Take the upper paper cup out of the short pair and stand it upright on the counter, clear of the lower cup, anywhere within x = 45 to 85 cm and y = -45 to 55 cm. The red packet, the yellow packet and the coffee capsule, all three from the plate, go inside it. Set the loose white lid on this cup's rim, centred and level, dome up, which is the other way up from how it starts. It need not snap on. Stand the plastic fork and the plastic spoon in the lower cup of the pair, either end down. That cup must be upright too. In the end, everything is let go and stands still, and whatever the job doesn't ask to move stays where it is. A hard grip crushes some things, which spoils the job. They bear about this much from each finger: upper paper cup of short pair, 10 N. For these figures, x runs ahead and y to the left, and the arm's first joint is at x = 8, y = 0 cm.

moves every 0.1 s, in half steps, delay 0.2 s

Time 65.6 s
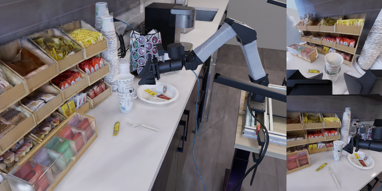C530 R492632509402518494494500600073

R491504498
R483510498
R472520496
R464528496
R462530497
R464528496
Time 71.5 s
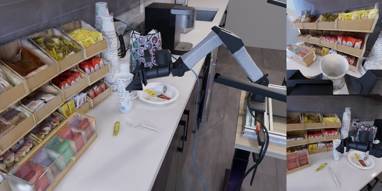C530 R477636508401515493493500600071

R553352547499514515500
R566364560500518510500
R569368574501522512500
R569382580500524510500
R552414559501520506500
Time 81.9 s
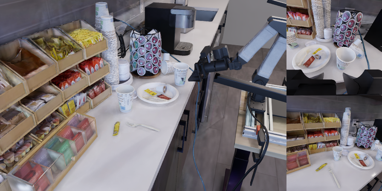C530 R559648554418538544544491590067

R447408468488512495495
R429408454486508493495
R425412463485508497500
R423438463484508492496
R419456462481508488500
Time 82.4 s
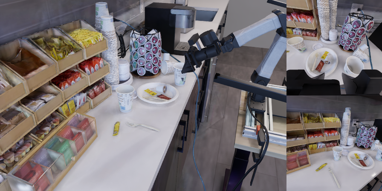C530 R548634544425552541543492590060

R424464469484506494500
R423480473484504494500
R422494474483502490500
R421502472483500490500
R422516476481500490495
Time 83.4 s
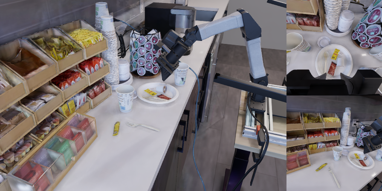C530 R524643534449582527543496590048

R442518500485500497500
R449512502487502499495
R451504504490502500495
R449506502490502502500
R459508502492502500500
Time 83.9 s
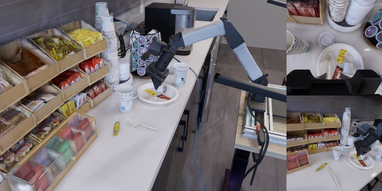C530 R515653532459589519541499591044

R466506504494502499500
R466502506495504503500
R467498508495504505500
R471498509495504503500
R471498509
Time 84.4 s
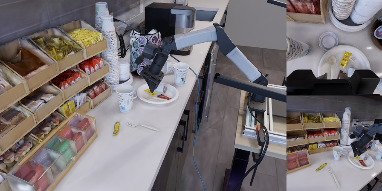C530 R511658531463592515541501591043

R471500509497502503500
R477496508
R480492509497504505500
R484488510499504506500
R482486511499504506500
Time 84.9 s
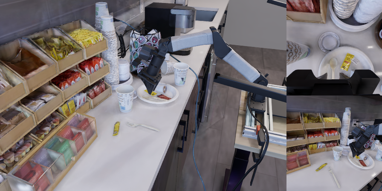C530 R508660531465593513541502591043

R484488510499504506500
R482486511500504508500
R488490509499502506500
R489492507
R490494502
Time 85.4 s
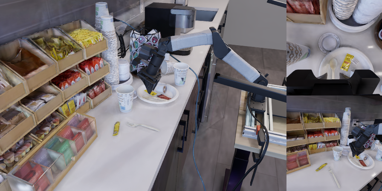C530 R508659532465593513542503591043

R492496500
hold
hold
hold
R492518502
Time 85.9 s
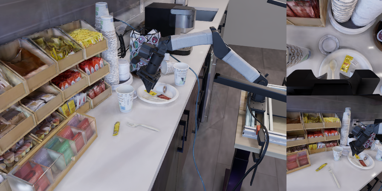C530 R506658532463592513542504591043

R486530503
R488534503
R493534504
R491524504
R487516507
R489510507
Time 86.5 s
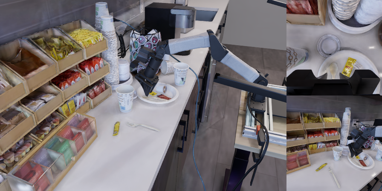C530 R504664532463592513542504591043

R491512506
R493514506
R493516506
R495516505
R497510505
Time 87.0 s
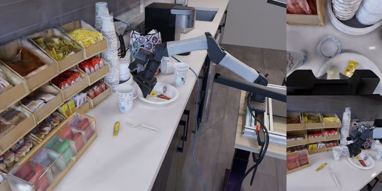C530 R502667533463592513542504591043

R499504504
R499500504500498500493
R499500504500498500493
R501502504500498498487
R501502504501498498487
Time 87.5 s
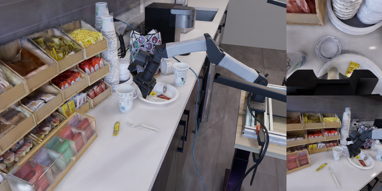C530 R501668533463592513542504591036

R505504503501498498488
R506504501501498496490
R508504500501500496491
R506504501500500498493
R502502500
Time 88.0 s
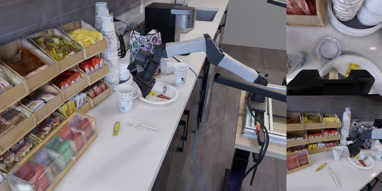C530 R501668534462592513542504591028

R504504501
R504504499
R504504499
R504504499
R504504501
R504504501
R504502499
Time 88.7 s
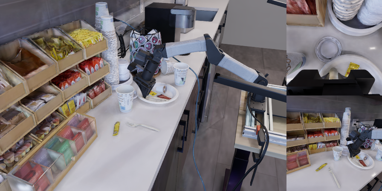C530 R501668534462592513542504591028

R504502501
R504502499
R504502499
R504502501
R504502499
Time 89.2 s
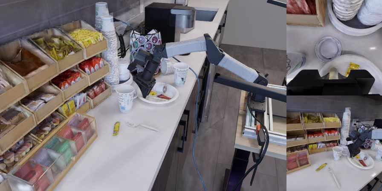C530 R501668534462592513542505591028

R504502499
R498474500501500504490
R494446501502500510490
R481408488501494522490
R468372477503486536490
R449350467502476551490
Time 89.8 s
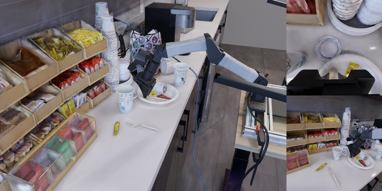C530 R502668534463592513542504591028

R454362470502480543490
R458368465502476543490
R456382455503470545490
R456384445501464547490
R456374439502462549490
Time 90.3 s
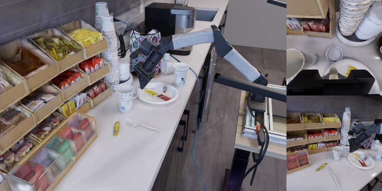C530 R496653533444582509532512594028

R455364435502460551490
R457360434503460553490
R459360432503460553490
R461364431504460550490
R462368429504460550490
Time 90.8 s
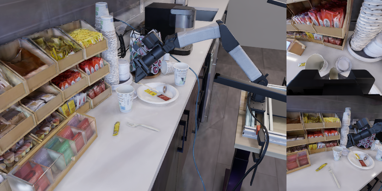C530 R488641526423564496509517598028

R462370427504460550490
R465370424502460551490
R465368422502460551490
R464372420502460551490
R462376419505460552490
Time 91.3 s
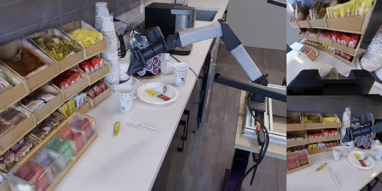C530 R479627518411540479484516597028

R455376418503460555490
R451386417503460553490
R450408415504460549490
R462446429504468534490
R476470444503476522490
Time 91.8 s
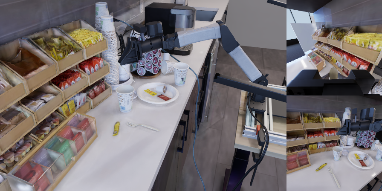C530 R470610508409512460460506592028

R485478456502484516490
R487470464502488516490
R486464466502490516490
R486460466502490518490
R486464466502490516490
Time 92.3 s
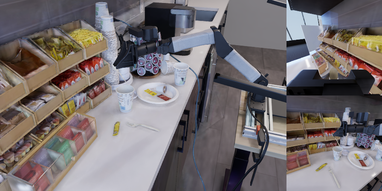C530 R466612503413508451451504587028

R488464468502492516490
R490464469501494514490
R493458471501494514490
R493456471502494516490
R493456471502494516490
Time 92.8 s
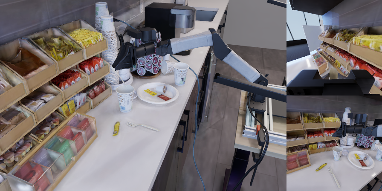C530 R465614503414507449449504586028

R493456471502494516490
R494462475501496512490
R496472484500498508490
R497484497
R499498504
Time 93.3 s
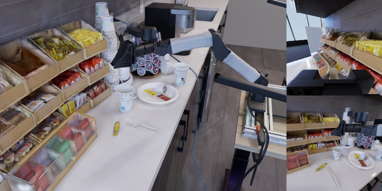C530 R464609499415503447447500585028

R498502507
R499504506
R499504506
R499502504
R499502504
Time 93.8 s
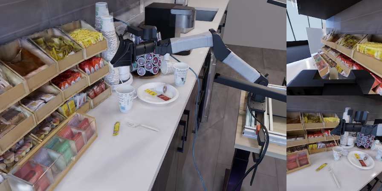C530 R464608498416502446446500584028

hold
R502520510
R506540517
R513576519
R522600523500502490490
R523574525500502492490
R525554525
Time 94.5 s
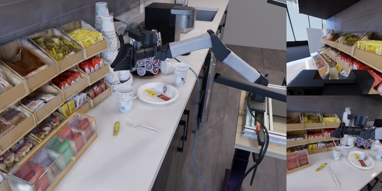C530 R464615499416500446446498584028

R524532521
R525534519
R522522515
R520514514
R518510514
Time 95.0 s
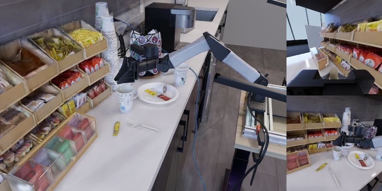C530 R467631502415502447447500585028

R518514514
R515512513
R513510511
R513512511
R515518511
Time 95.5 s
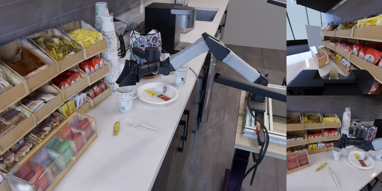C530 R468634502415501447447499585027

R515524513
R515526513
R514520513499500496516
R511518512499500496516
R511516510499500496512
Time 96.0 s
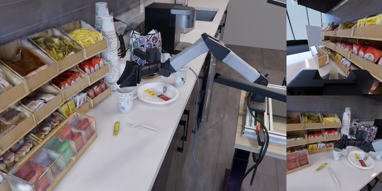C530 R469635503415500447447499585029

R511518510
R511520510501500494500
R513520509501500494500
R508514508
R505502505
